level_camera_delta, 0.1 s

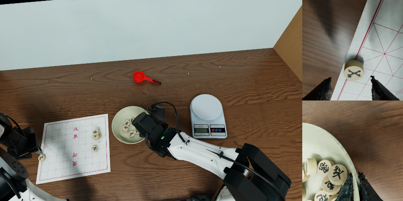R -17 712 298, -15 74 65, 97 24 -4, 8. L -502 760 188, 3 99 -9, 89 1 45, 35. Camera 813, -2 87 50, 100 2 0

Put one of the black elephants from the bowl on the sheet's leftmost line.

R500500500500500500492 L529464510504490503499
